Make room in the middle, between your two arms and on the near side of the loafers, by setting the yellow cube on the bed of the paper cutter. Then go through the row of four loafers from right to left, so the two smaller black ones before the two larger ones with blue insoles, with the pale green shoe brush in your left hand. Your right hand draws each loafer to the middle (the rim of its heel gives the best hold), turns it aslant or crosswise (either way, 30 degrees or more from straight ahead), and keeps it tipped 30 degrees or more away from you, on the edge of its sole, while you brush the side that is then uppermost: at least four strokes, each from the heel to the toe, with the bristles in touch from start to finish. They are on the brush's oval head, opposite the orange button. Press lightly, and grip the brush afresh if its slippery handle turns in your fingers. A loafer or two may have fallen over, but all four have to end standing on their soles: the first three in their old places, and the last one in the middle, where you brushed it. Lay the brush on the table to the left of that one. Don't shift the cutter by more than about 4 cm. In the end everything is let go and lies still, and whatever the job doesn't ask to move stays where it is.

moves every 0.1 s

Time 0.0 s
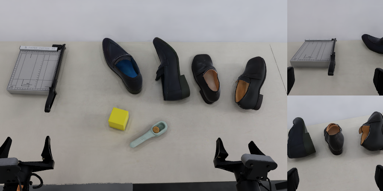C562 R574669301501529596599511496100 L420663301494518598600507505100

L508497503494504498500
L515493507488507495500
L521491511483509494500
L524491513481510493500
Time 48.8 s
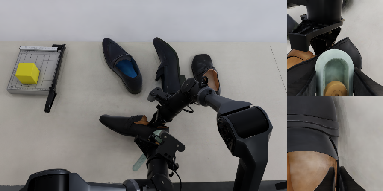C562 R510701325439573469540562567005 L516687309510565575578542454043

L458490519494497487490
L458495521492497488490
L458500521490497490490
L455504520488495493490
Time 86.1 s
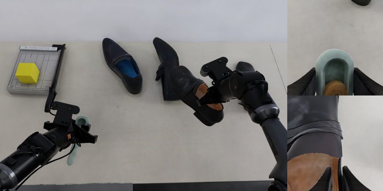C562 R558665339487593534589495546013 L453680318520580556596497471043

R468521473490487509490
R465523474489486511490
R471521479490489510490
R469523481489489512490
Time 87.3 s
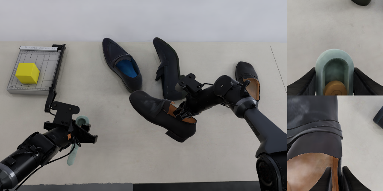C562 R532681330447585503563537568013 L453680318520580556596497471043

R470526485485491514490
R466527484484489516490
R471521486487491513490
R469521486487490514490 L510501498500501502490
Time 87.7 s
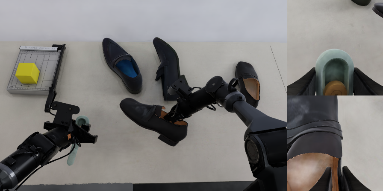C562 R525688329439579491554550568013 L453680318520580556596497471043

R465522486485488516490 L519501497501503503490
R471518486487490514490 L517501497501502503490
R481517486490493510490 L523501497501503506490
R489516486492496507490 L531502496501504508490
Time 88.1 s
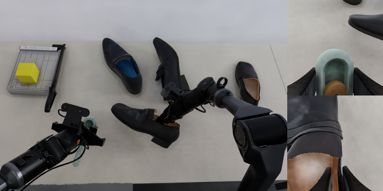C562 R518695328432571480543560568013 L460680316519580556594501467043

R492513487493497505490 L527502497501503507490
R494512487493498504490 L528502498502503507490
R495513487493498503490 L532502497502504509490
R495515486493498503490 L539502495503505510490
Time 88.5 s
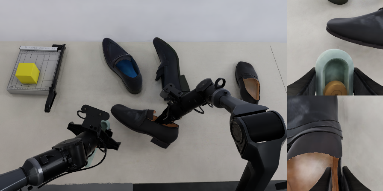C562 R518698329432570480542560568013 L472680315516581557592509461043

R495513485493498503490 L529501497503503508490
R495511485493498504490 L528501497503503508490
R494511484493498504490 L531501497503504509490
R494511484493498504490 L535501496503505510490
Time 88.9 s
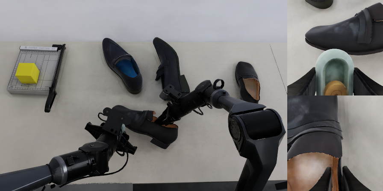C562 R518700329432570480541560569013 L484680314514581557588516456043

R495510484492498503490 L528501497503504508490
R495508484492498503490 L523501497503503508490
R495506484492498503490 L519501498503502507490
R495506484493498503490 L518501499502502507490
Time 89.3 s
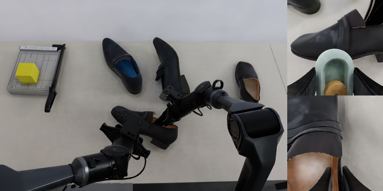C562 R518702329432570480541560569013 L493681313512580558585522453043

R495506484493498503490 L515501499502502506490
R495506484493498503490 L512501499502502506490
R495505484492498503490 L509501499502501505490
R495505483492498504490 L507501499502501505490
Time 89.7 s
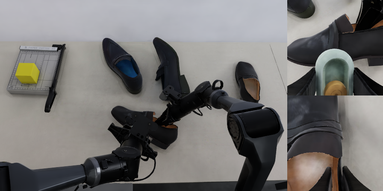C562 R518702329432571480542559569013 L498681312510580559584525451043

R494505483492498504490 L506501499501501505490
R494505483492498504490 L506501499501502505490
R495503485493498503490 L507501499501502505490
R497501489495498502490 L504501499501501504490
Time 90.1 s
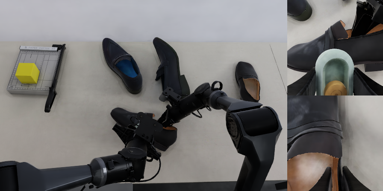C562 R517703328431569478541562567013 L501681312509580559582528450043

R498501491496499502490 L501501499501500504490
R498501491496499501490 L499501499501500503490
R499501492497499501490 L498502500
R499501495 L498502500
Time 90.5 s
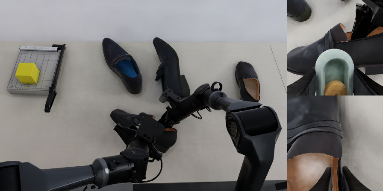C562 R517703326430567476540564565013 L501681312509580560582528450043

R500501497 L498502500
L498501500
hold
hold
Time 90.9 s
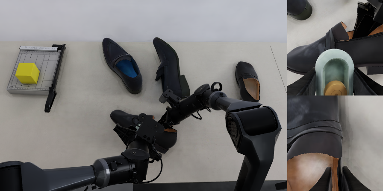C562 R517703326430567475539565565013 L501681312507580560582530450043

hold
hold
hold
R500501500 L515502496503503501490
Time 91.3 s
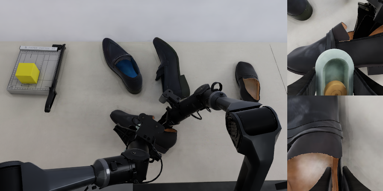C562 R517703326430567475539565565013 L500681312507580560581530450043

R500502500500500501490 L529505491506505501490
R500503500 L531506490507505501490
R500503501 L534506490508505500490
R500502501 L535506490508505501490
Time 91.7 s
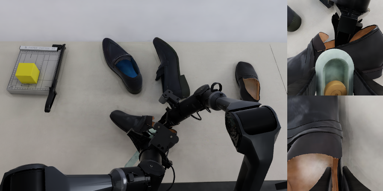C562 R516703325429566475538565565013 L512684309510575566576537446043

L532505491507505500490
L531510493508505500490
L532515495509504500490
L527515497507503500490
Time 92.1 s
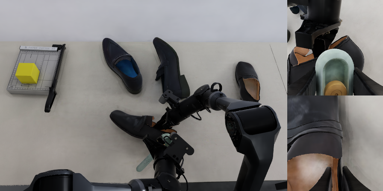C562 R516703325429566475538566565013 L523688306514569571571544444043

L514514503504502499490
L503512509
L489502513496497497490
L476495516492495496490
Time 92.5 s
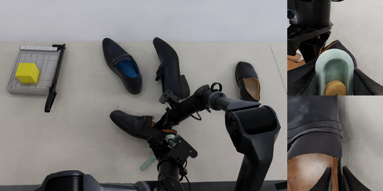C562 R516703325429566475538566565013 L525690307516568572570543443043

L463494518491492496490
L452496519492489498490
L448500518492489499490
L451502514491491499490
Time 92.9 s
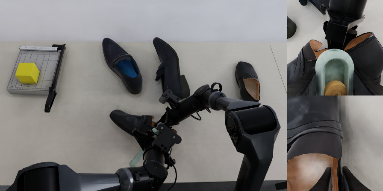C562 R516704326429566475538566565013 L513688313513573567577536447043

L453503513490492498490
L455503514489492497490
L456503517489492496490
L458504519489491496490
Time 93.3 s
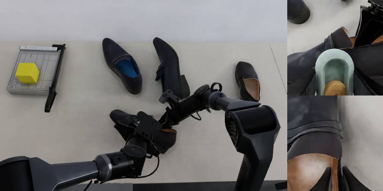C562 R516704326429566475538566565013 L500687318511579561583526450043

L459503519489491496490
L457504520490490496490
L458504521491490495490
L462503521492491494490
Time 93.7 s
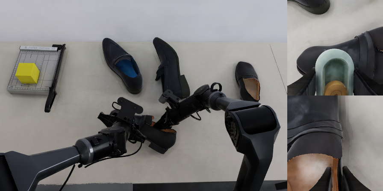C562 R516703326429566475538566565013 L489686324510583555588519456043

L466507524493491494490
L468510527493490495490
L475500515495493498490
L479490505496495501490
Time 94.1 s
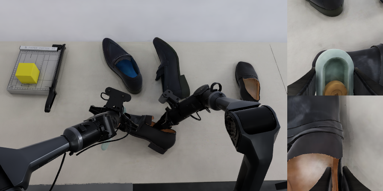C562 R516703325429565475538567564013 L482686331512585552592510462043

R500500500500500500490 L500500500500500500490
R500500500500500500490 L500500500500500500490
L506500499
L504500500
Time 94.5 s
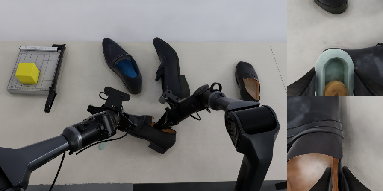C562 R516703325429566475537566565013 L480685331509585551592513462042

L504500500
L511484489501501498490
L518469479502502499490
L526472472504504501490
L529483471505505502490
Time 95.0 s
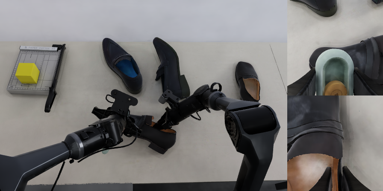C562 R516703325429566475537566565013 L485679325510585553590515459042

L528494474506505502490
L519498483505504501490
L516500487504503501490
L514501488503502501490
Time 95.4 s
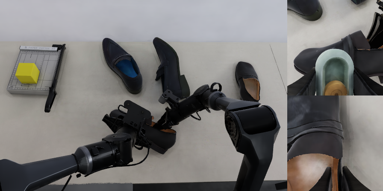C562 R516703325429566475537566565013 L494678318511581557586521453042

L513501489502502502490
L513500490502502501490
L510500492
L508500493502501500490
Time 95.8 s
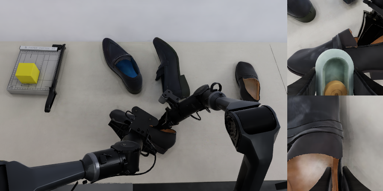C562 R516703325429566475537566565013 L498678315511580559583524450042

L507500494
L507500495502500500490
L507500495501500500490
L506500495501500500490
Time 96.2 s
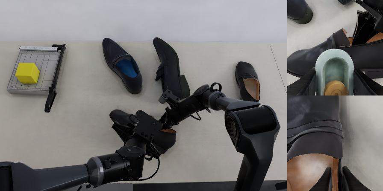C562 R516703325429566475537566565013 L501679313511579560582527449042

L504500497
hold
hold
hold
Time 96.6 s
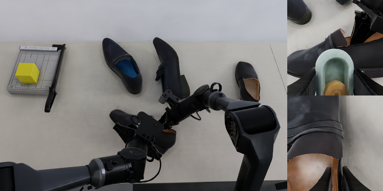C562 R516703325429566475537566565013 L501679312511579560582527449042

hold
L513505496504502501490
L527509491508506502490
L529510490508507503490
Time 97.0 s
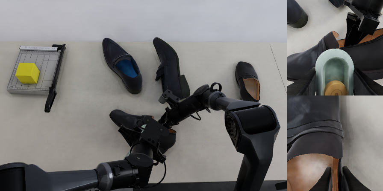C562 R516703325429566475537566565013 L506681310512576564579531448042

L532510489509507503490
L534510490511507503490
L530509491510506502490
L529514493509506502490
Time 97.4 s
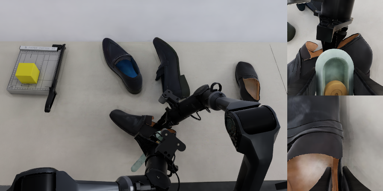C562 R516703325429566475537566565013 L518685307515570570573540445042

L530518495510506502490
L525517497508505502490
L513514502505503501490
L503511508501501501490
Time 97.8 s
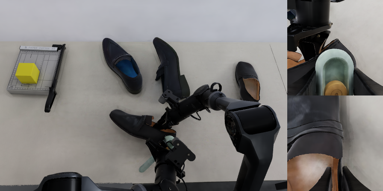C562 R516703325429566475537566565013 L525691306518565574569545444042

L488501513497498499490
L476493516494496497490
L463493519492493497490
L453495520492490498490
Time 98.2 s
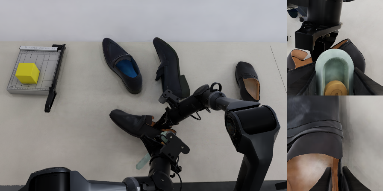C562 R516703326429566475538566565013 L522689309520567572572540443042

L449499518492490500490
L451501514491492500490
L454502514490493499490
L455502515489493497490
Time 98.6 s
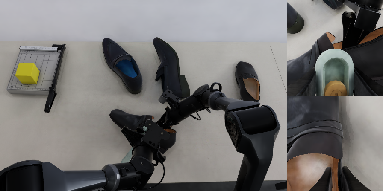C562 R516703326429566475538566565013 L507688314514572567578534447043

L457503517489492497490
L458503519489492497490
L460503519490492497490
L458504520490492497490
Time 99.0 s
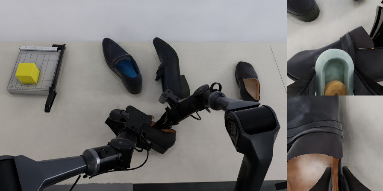C562 R516703326429566475538566565013 L493687321512579560585523453043

L459504521491491496490
L463503521493492495490
L466506524493492495490
L468510527493491495490
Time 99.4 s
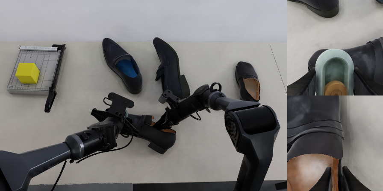C562 R516703325429565475538566564013 L483686329513582556591513460043

L475500516495494498490
L478490505497496502490
L497490488500501505490
L518487477503505503490
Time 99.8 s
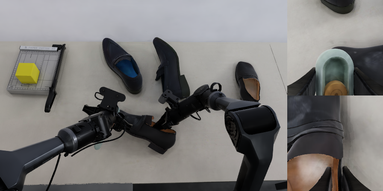C562 R516703325429566475537566566013 L478685330508584553591515463043

L531488472506508502490
L523490480505506501490
L523494482505505502490
L526498480506505504490
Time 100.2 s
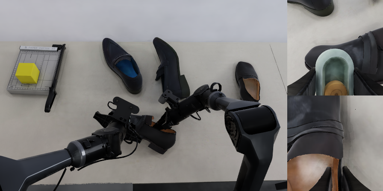C562 R516703325429566475537566566013 L487683322510581557587520456043

L532502476506507505490
L523503483504505504490
L523502485505505504490
L527501484508505504490
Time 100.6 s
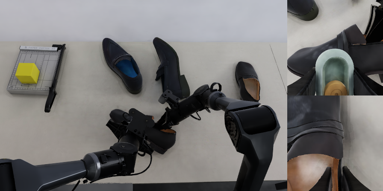C562 R516703325429566475537566566013 L497684316510578561582528451043

L534502481509506504490
L525501486507505502490
L525502488506505502490
L529503489507505502490
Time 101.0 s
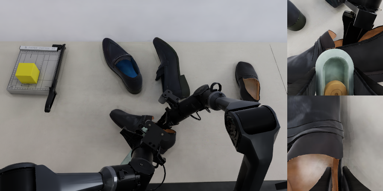C562 R516703325429566475537566566013 L506684311512574566578534448043

L536504486509506503490
L526502489506505502490
L525506492506505502490
L528510494507505502490
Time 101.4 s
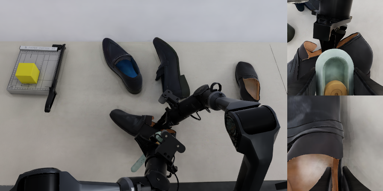C562 R516703325429566475537566566013 L518687307515569571573541445043

L534514494509506502490
L523515499506505501490
L509514506502502501490
L489502513497498499490
